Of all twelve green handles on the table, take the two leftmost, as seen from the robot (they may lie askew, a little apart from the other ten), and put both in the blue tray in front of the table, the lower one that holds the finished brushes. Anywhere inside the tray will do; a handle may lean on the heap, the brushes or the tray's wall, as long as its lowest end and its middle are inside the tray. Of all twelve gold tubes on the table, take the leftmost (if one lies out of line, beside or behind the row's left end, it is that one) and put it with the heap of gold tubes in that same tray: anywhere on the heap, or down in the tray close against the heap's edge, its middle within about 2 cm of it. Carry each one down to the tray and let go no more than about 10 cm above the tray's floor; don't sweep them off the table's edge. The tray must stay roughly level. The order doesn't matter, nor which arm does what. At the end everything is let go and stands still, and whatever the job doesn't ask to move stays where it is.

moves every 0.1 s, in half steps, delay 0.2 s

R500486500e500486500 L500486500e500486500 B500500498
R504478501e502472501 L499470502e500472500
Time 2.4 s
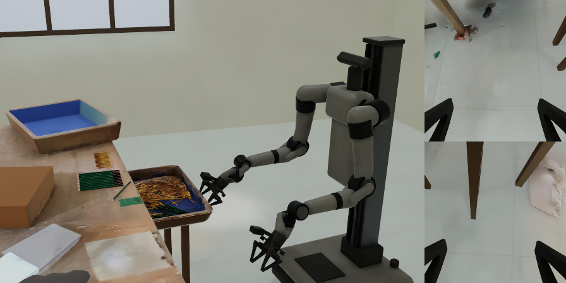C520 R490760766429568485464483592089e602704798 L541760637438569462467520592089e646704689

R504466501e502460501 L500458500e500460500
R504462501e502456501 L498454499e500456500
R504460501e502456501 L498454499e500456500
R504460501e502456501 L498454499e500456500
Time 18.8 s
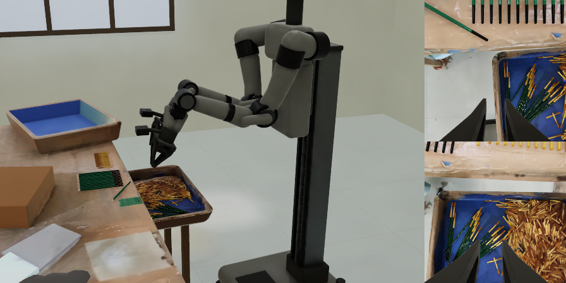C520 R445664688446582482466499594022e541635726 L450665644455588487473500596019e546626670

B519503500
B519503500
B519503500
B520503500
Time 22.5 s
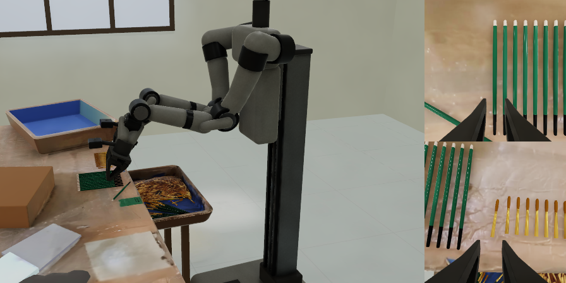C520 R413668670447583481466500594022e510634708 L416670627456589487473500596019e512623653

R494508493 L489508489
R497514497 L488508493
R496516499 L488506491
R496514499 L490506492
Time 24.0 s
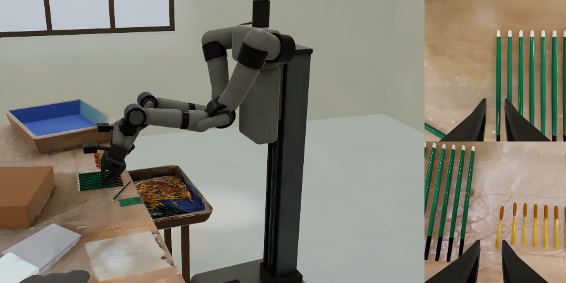C520 R411671668447583481467500594022e509632705 L412673624456589487473500596019e509620652

R497500503
R497500503
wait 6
R493502501500502500500 L503502499
R484506502501504503500 L503504499
R481506499 L499508497
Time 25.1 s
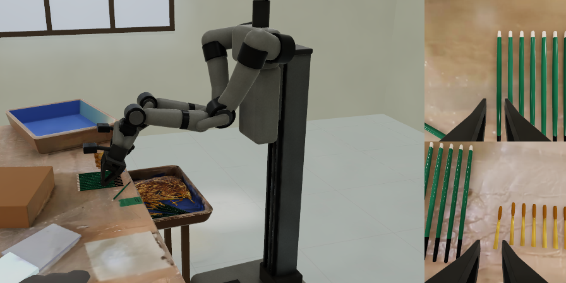C520 R410672668447583482467500594022e509632705 L412673624456589487473500596019e509620652

R483502493 L497512497
R490498498 L499510497
R496498500 L496502500
R496502500 L497504501
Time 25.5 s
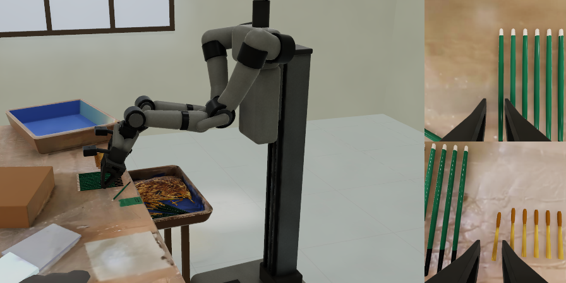C520 R408675668447583482468500595022e508631704 L412675624456589487472500596019e509620651

R497504501 L500508500
R499504502 L502510501
R497504501 L502510501
R499510502 L502512501
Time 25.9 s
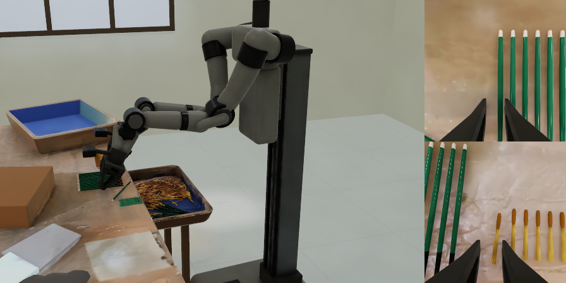C520 R408676668446582482468500595022e508631704 L412676624455589487473500596019e508620651

R500506500 L504510501
L506510500e504504510
L506510500
L508510501
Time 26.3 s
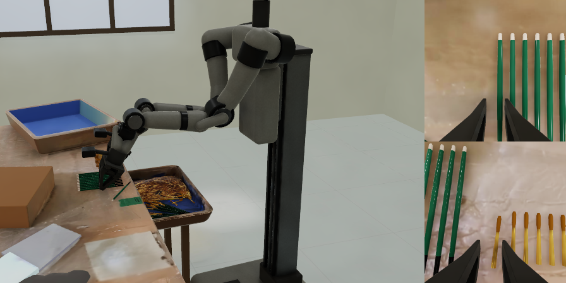C520 R407676668446582482468500595022e508631704 L411676624455588487473501596019e508619651

R501502503 L507508503
R502504501 L508510501
R502504501 L508510501
R503504503 L508510501
R503504503 L508510501
R501502503 L508510501
R501502503501500498495 L507508503500500500495
R501502503501500498495 L507508503500500500495
R503504503501500498491 L507508503501500498492
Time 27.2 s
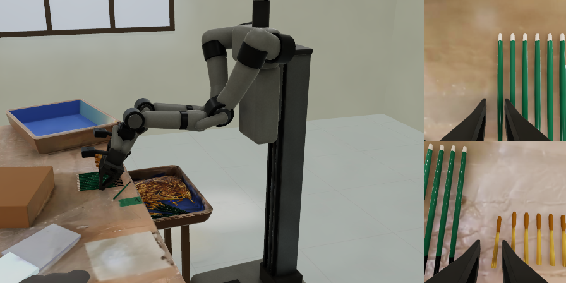C520 R407676667446582482468500595021e508631704 L411676624454588487473500596018e508619653

R503502503501500498492 L508508501501500498493
R503502503501500498493 L507508503501500498494
R501502503503500499495 L507508503501500498495
R503502503503500499495 L507508503501500498495
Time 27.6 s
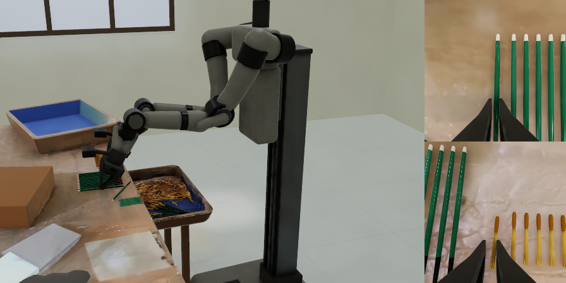C520 R407676668446582482468500595009e508631704 L411676623454588486472501596006e508620653

R504502501 L507508505
R504502500 L507508505
L506508502
L506508502501500498506
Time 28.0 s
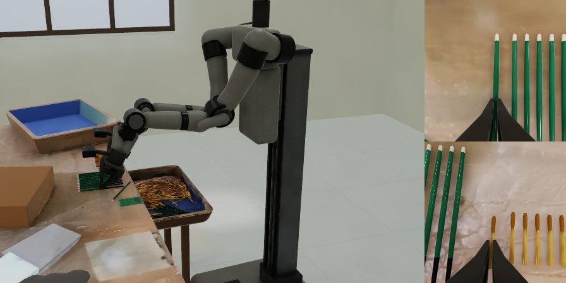C520 R407676668446582483468499595003e508631704 L411676623454588486472501596004e508620653

R502502501501500498506 L507508505
L507508505
R504502500 L507508503
L507508503
L506508502
L506508502
L506508502
L506508502
L507508503
L507508503
L506508502
R500482500 L506490502
R500466500 L506472502
R506438513499492504500 L516444515501508498500
R510418530499484508500 L519418523501514503500
R517442548501476509500 L533440537502524505500
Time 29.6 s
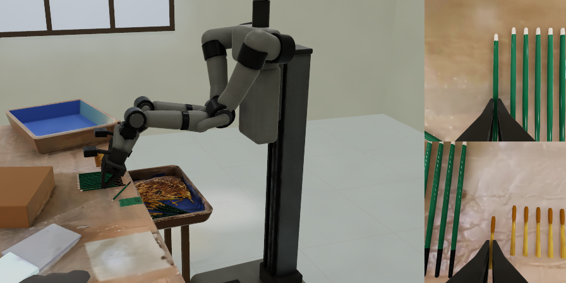C520 R409674668448584483468499595003e507632705 L413674624456589487473500596004e510621652

R525478555503470508500 L548476541500528504500
R524496548503474508500 L552506532501522498500
R526498549503474508500 L552506532501522498500
R533496546501470507500 L546490542500528504500
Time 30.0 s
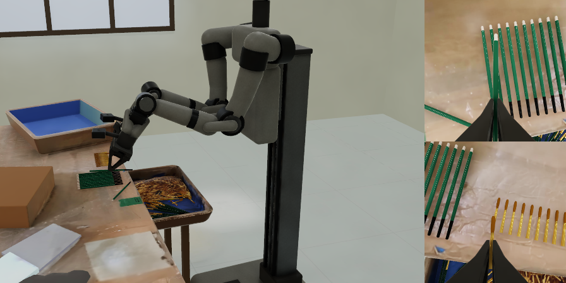C520 R413665677448582475453497588003e507636721 L419665632451587496488498599004e518626648

R527498545504474506500 L538490539500526504500
R529502546504474506500 L547502534500524500500
R527494550501470507500 L553496541501528503500
R524494548501474507500 L544494541501526503500
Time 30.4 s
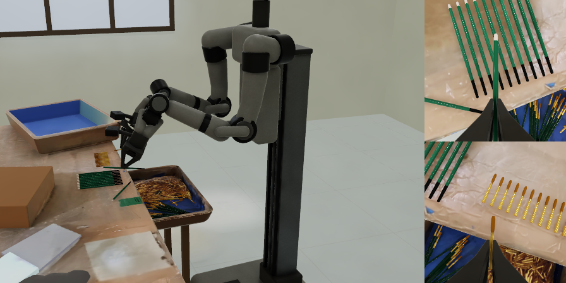C520 R419665685451581467438494578003e509638740 L428665640450586505505498600004e528630641

R527500545502474505500 L544502535499524502500
R534500544501468507500 L547498545500530504500
R528500543503474508500 L539496542503526503500e538486455
R533508541502472505500 L540504535501524503500e535480451
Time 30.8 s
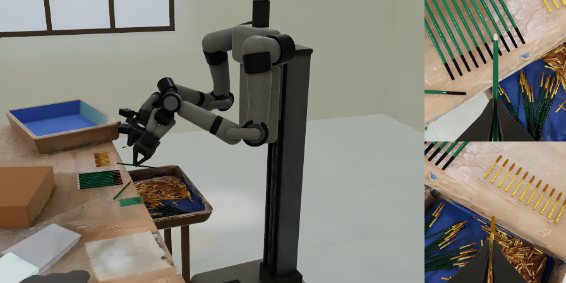C520 R424665695455579459425491566003e513636758 L437665648450586515523497597004e537631634

R535506542500466506500 L541506538498528506500
R527508539502474505500 L533502530498524506500
R530516538505474504500 L532510528500526504500
R530514542501466507500 L537516543502532505500
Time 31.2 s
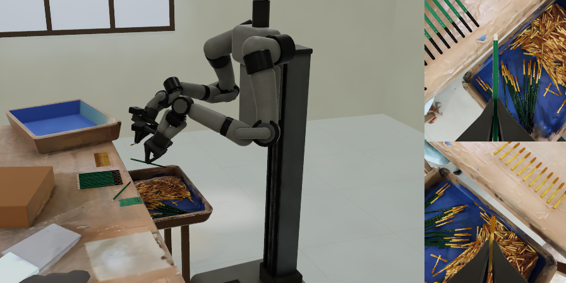C520 R430667705460578452415488551003e519630773 L446668657453584525541496591004e545629626

R526516536503474503500 L532514534499524502500
R532530528502474501500 L524520525499522504500
R530534533500466504500 L520528532499528508500
R520530536503474503500e516470530 L524530527499524502500
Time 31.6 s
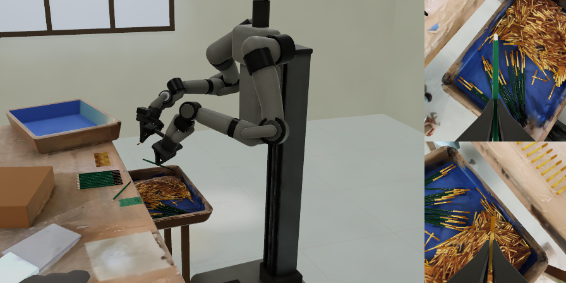C520 R433669712466578447408483535003e524623784 L453672665456583535556495582004e550625620

R525538525502476501500e505474526 L519542516500522500500e496476479
R516540526502470505500 L508546518500526506500e490478483
R513542533502474505500 L512552518499524504500
R510550528503474503500 L507556516499522504500
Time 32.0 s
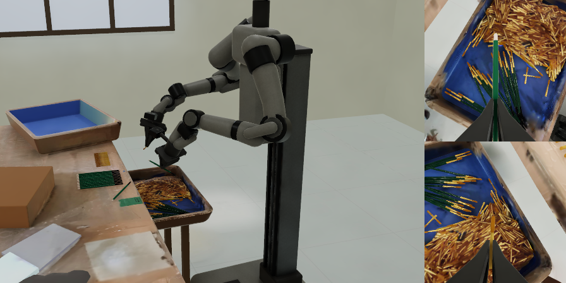C520 R437677719474577442404480518003e527619788 L456679672461581544570496571004e551622617

R506556524502472505500 L499558514499522504500
R503564525502472505500 L495562517499522504500
R496558522501472507500 L493558523502522505500
R492554520501472507500 L493558523502522505500
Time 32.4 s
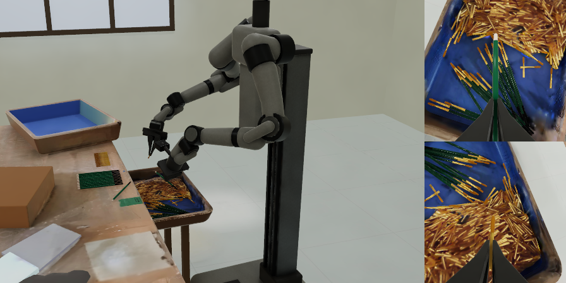C520 R439689726482578440402479502003e524617790 L459693675467581549580497560004e549622617

R487552521501474507500 L494558521500522504500
R486526509500484506500 L493532517501514503500
R488520497498488506500 L490524513501510503500
R494524493498486506500 L488526508500508504500
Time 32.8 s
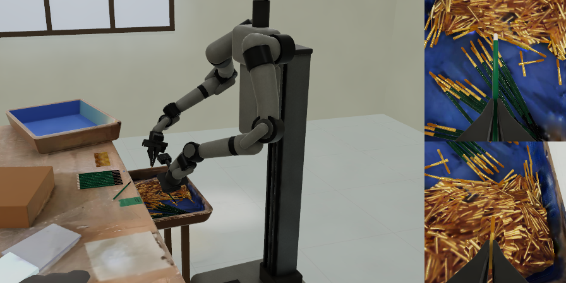C520 R439703732490579440404477485003e516618788 L460707678473580554588497548004e545624622

R496530500499490504500 L493532506499508502500
R495522496499492504500 L493524506499506502500
R491512490498492506500 L489516506
R491506490496494505500 L488510504500504504500
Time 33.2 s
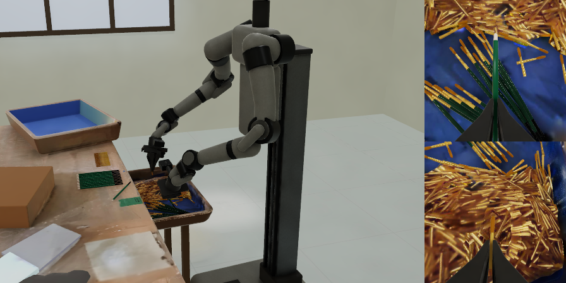C520 R439710734493580440405476479003e513620784 L460713680476579556590497543004e543626625

R493504491497496503500 L489508500
R496506490 L492508499
R497506486497496503500 L491506501
R499506487497496503500 L491508501
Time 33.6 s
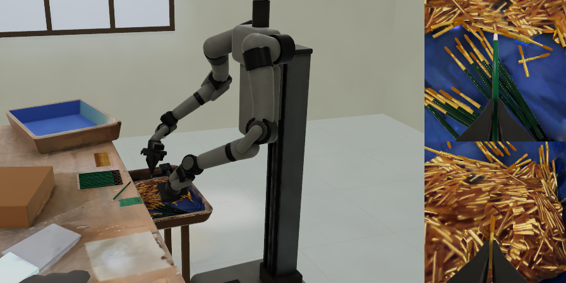C520 R438713735493579440406475478003e511622781 L460717681476579556591498541004e541627628

R498506488 L490506498
R496500488 L490500498
R496494488 L492496499
R497490486 L490494498
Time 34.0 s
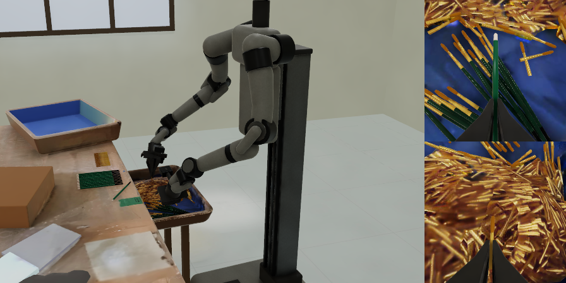C520 R438716735494579439406475478003e510623779 L460720681476579557591498541004e540628629

R496490488 L490494498
R498492488 L490494498
R498492488 L490492498
R498492488 L491494496
R498490488 L491494496
R498490488 L491494496
R498492488 L491494496
R499494491 L491494496
R497492490 L492494499
R498490488 L494494500
R498490488 L496496499
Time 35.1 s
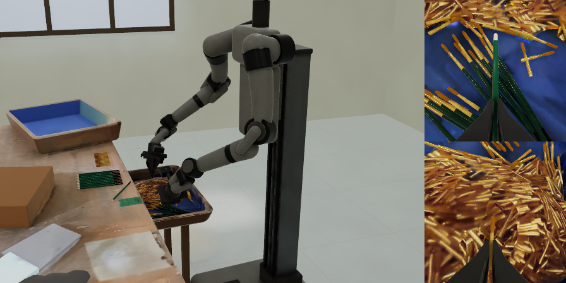C520 R438716734493579439406475478003e509623779 L460720681476579557591498541004e540628629

R498492488 L496496499
R499492491 L496496499
R499492491 L496496499
R499494491 L496496499
R499494491 L496496499
R498492488 L496496499
R498490488
R498490488
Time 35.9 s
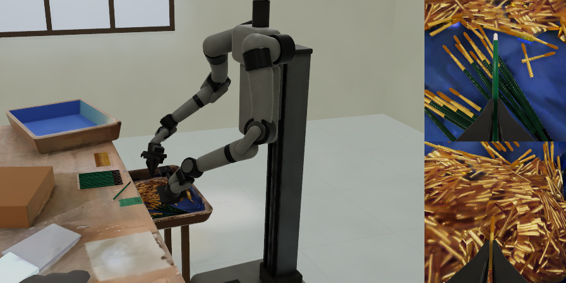C520 R438716734493579439406475478003e509623779 L459719681476579557591499541004e540628629

R498492488
R499494491
R499492491
R498492488499496504521 L502498501500500500520
R498492488499496502521 L502500501500500500520
R499494491497496501514 L503500499501500498513
R500492489
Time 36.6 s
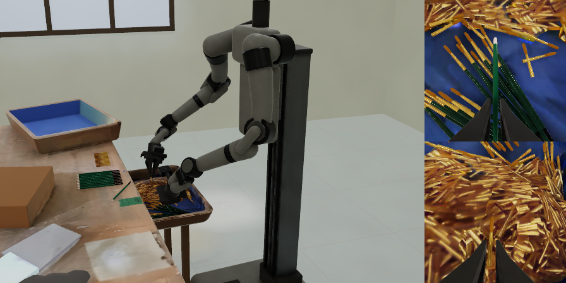C520 R438716734493579440406475478015e509623779 L459719681476579557591499541016e540628629

R498490488
R500492489
R500492489
R500468489 L501476498
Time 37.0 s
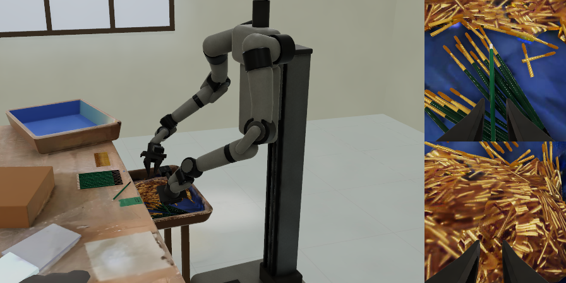C520 R438716734493579439406475478022e509623779 L459719681476579557591499540022e540628629

R501446487 L501454498
R506416474500500500500 L511426477
R516404465504504495500 L529416455
R528416451502502494500 L537438435496500499512
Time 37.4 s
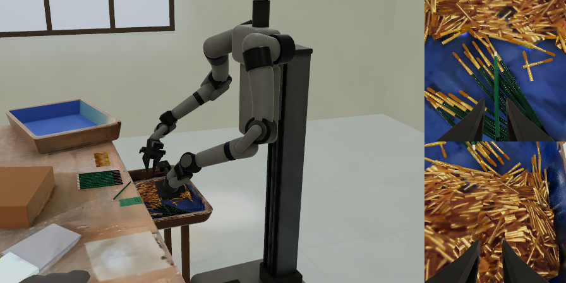C520 R437709732492578438406473479022e511621782 L458712681475578557591499541022e542626626

R530438458502502494500 L538462431496500499512
R526448461503504493500 L540474436497500497507
R519464473 L530482458
R514456465499500497500 L521476457500500500508
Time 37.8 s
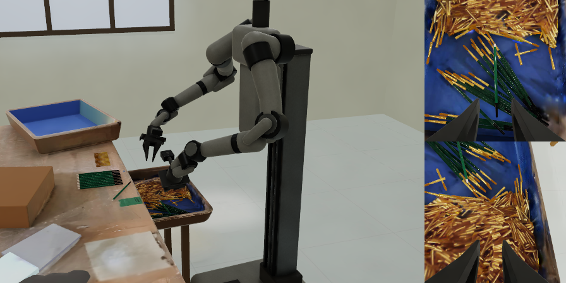C520 R439693724490579440404476484022e517615790 L463700671475579557591499541033e548618614

R514450465501504496500 L526468452503500499508
R518436449500502496500 L533466438499500497505
R514456465 L523480453
R510464463501502496500e487488506 L523478459500500500508
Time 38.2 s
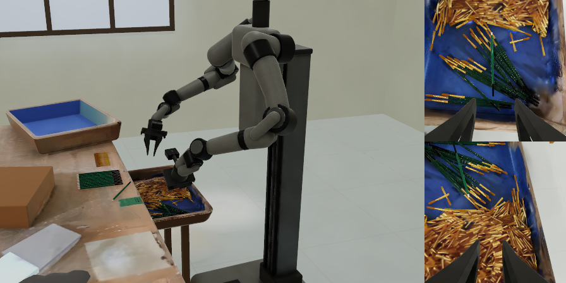C520 R441684718490580441403479488022e518613792 L468695662476579557591499541040e553612608

R510458454502504494500e478488502 L529470455502500501508
R509438435499502497500 L535466439500500500505
R498450456 L527480455
R498462452497502501500 L525478458499500497508
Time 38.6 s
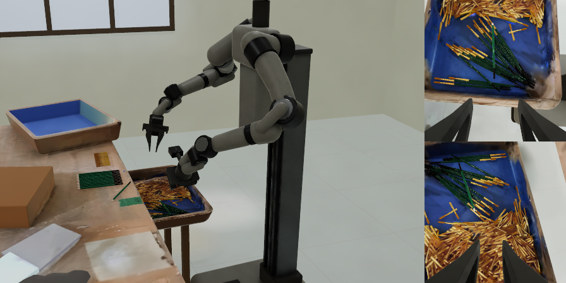C520 R443677710492582443402484491022e516612792 L472689653475578557591499540048e557604602

R498464439499506497500 L528468457501500498508
R493448426498506499500 L531462439500500500505
R484450448498504506500e457492485 L521476452
R482462448499504504500e452494479 L518484471499500497505
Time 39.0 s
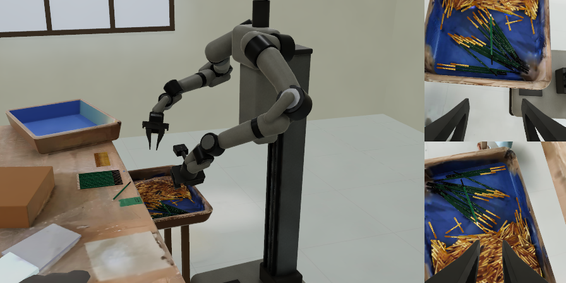C520 R445671701493583444401488495022e511613790 L477684644476579557591499541055e561596598

R489470435501506498500 L518484481501500498505
R484462422500506500500 L519480475
R477462444498504506500 L513486477
R480470442496504505500 L504492491
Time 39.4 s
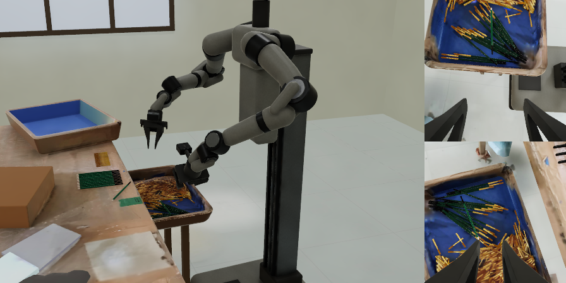C520 R445667690492583445400490499022e502614784 L480681638476579556591499541059e564590596

R481482434500508500500e454506449 L502496501
R484478416498508499500e447508434 L501496503
R478470442497504503500 L503498503
R481474441497504503500 L501498503
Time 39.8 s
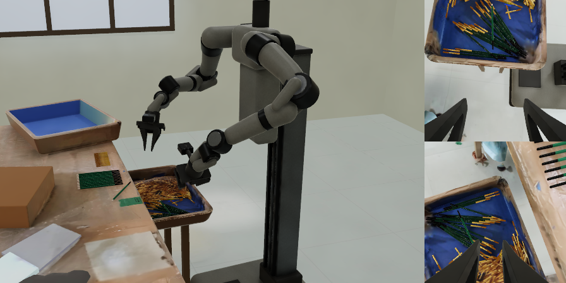C520 R443665678491584447400492504022e495617775 L481680635476580556591499541059e565587596

R486490434501506498500 L501498503
R485486414496506499500 L501496503
R482476437495502502500 L504498501
R485480440497504501500
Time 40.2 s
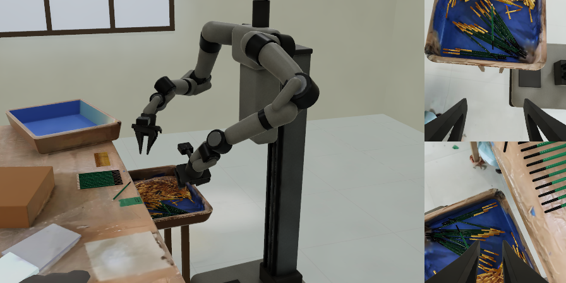C520 R440664667490585448401494509022e489619764 L481680635476580556591499541059e565587596

R486488434500506500500
R485486414498506499500 L502498501
R487478435 L502496501
R486480438497504501500
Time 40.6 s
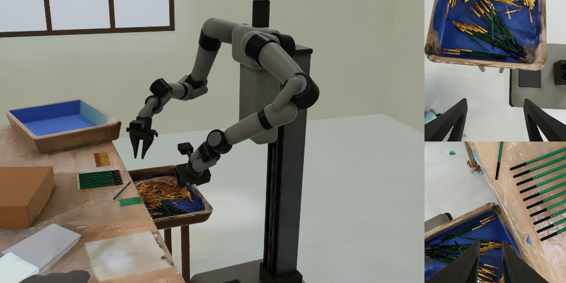C520 R437664656489585449401496514022e485621752 L481679635476579556591499541059e565587596

R486488432500506500500
R487486415498506499500
R491478436
R489484442497502501500
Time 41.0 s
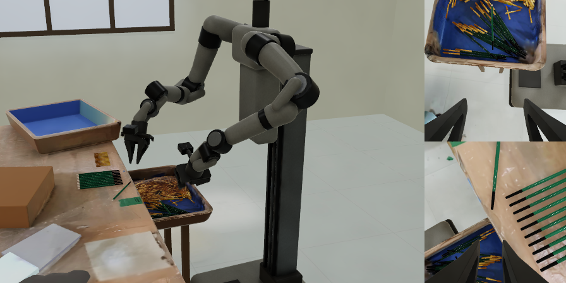C520 R435664644489586451402498518022e482621739 L481679635476579556591499541059e565587596

R488498444
R491496436497502501500
R491486442
R491484453497500503500e491480462
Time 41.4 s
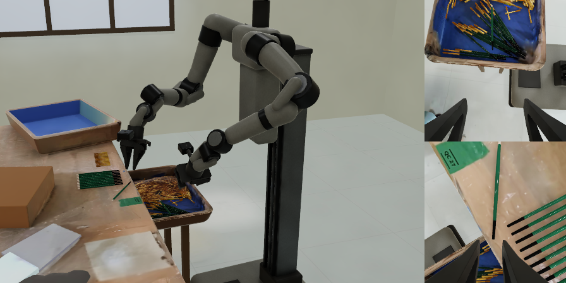C520 R433665634489587452402499521022e481619727 L481679635476579556591499541059e565587595

R489488463e490480470
R490490466
R495492470
R493490474
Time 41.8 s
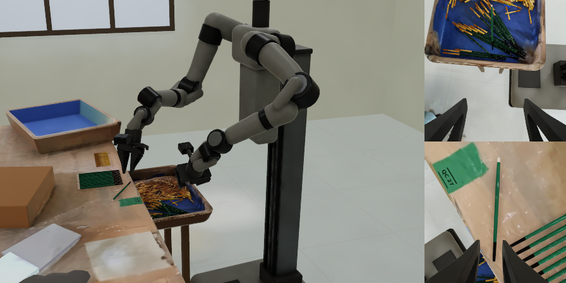C520 R432666628488587452403499522022e480617720 L481679635476579556591499541059e565587595

R490490477
R488488476
R490490477
R490488481
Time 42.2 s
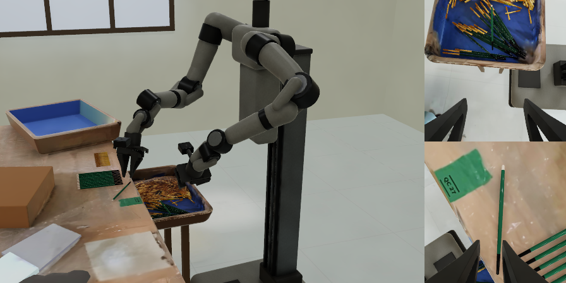C520 R433667624489587452402500522022e481616717 L481679635476579556591499541059e565587595

R492486488
R490484492
R490484492
R490486492
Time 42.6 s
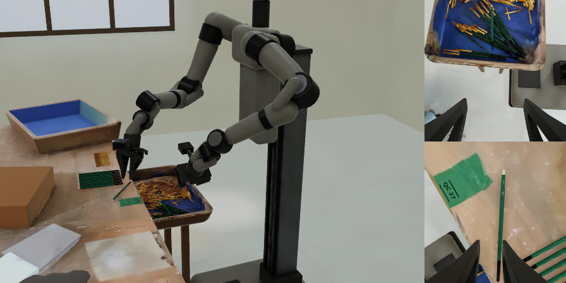C520 R432668623489587452402500522022e481616715 L481679635476579556591499541059e565587595

R490484492
R494488493
R496490494
R496490494
R496490494
R496490494
R496490494
R498492495
R497494497
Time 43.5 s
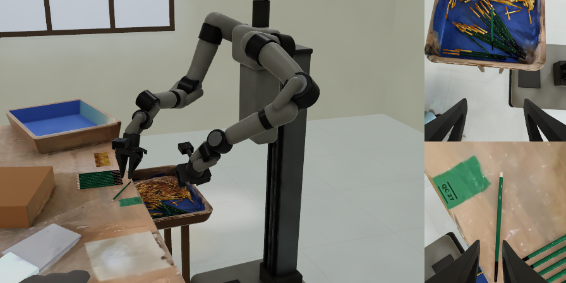C520 R432667622488587451402499522022e481616715 L481679635476579556591499541059e565587595

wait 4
R497506497498502499500
R493516495501504498500
R494530493
R496536494501504496500
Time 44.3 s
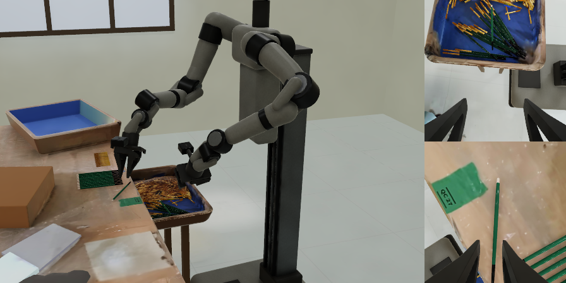C520 R430666621487586450403498522022e481615714 L481679635476579556591499541059e565587595

R494528493
R499526491
R504522491
R505516493
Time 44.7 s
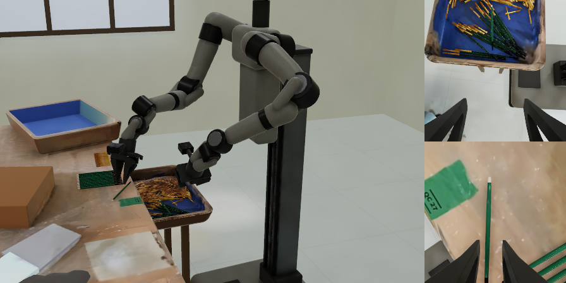C520 R428671620486586451403499525022e481614711 L481679635476579556591499541059e565587595

R503512497
R504514500
R505516504
R505516504
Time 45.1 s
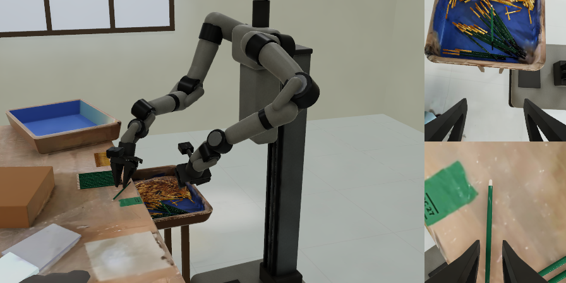C520 R428673618487586451403499524022e481614709 L481679635476579556591499541059e565587595

R506518502
R506518502
R506514502501502498495
R506510502501502498495
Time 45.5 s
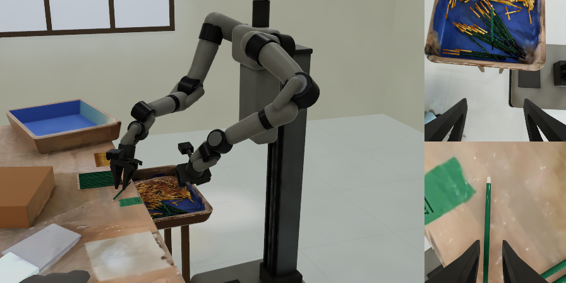C520 R427675619486586451403499524022e482614709 L481679635476579556591499541059e565587595

R506506502501500498491
R507506503501500498491
R506508502501500498493
R507508505501500498495
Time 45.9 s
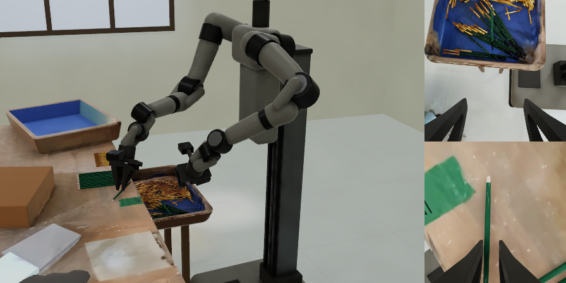C520 R427676618486586451403499525013e482614708 L481679635476579556591499541059e565587595

R507508503501500498495
R507508505501500498495
R507510505
R507510505
